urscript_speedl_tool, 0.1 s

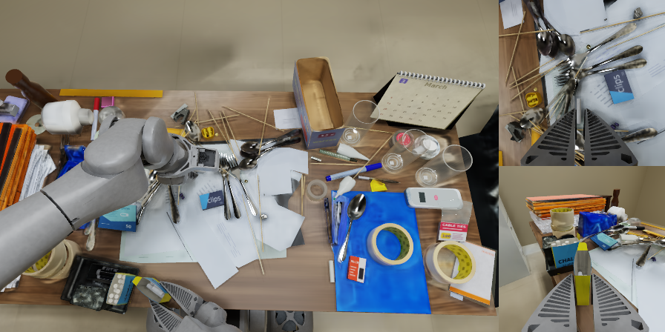R -204 764 -18, -75 47 46, 52 0 85, 30. L -150 767 271, 7 98 20, -7 21 -98, 14. Camera 812, -1 94 34, 100 1 0

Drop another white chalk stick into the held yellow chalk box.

speedl(in_tool([0.000, 0.000, 0.000, 0.00, 0.00, 0.00]), a=5) # right
rq_move(195) # right
speedl(in_tool([0.001, 0.002, 0.020, 0.00, 0.00, 0.00]), a=5) # left
rq_move(224) # left
